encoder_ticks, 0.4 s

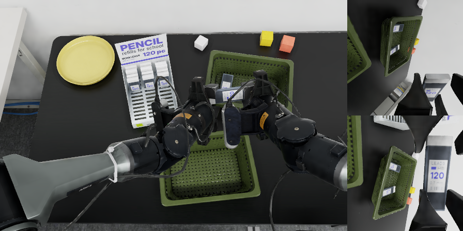R joints 39 79 -36 -86 19 14, 322 -143 238, 76 18 -63, 62 11 78, 31. L joints -58 102 -58 -81 -23 -51, 319 -69 231, 72 -45 -53, 62 8 78, 47. Camera -3 0 847, 42 2 -91, -2 -100 -4
2491,2943,1643,1067,2260,2203,31,1387,3211,1384,1129,1791,1463,47

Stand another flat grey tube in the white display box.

2491,2943,1643,1067,2260,2203,21,1394,3213,1384,1153,1799,1435,22
